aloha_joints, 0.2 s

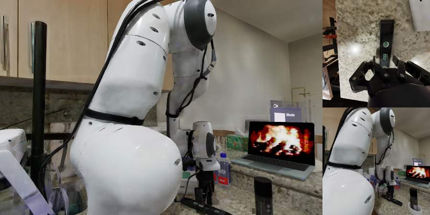R joints 2 16 15 -143 -13 157 108, 440 149 19, -1 -1 -100, 98 21 -2, 65. Camera -100 -254 406, 62 78 4, 78 -62 -3
[0.041, 0.279, 0.259, -2.492, -0.233, 2.741, 1.884, 0.74]

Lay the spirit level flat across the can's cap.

[0.042, 0.291, 0.258, -2.493, -0.234, 2.770, 1.886, 0.28]
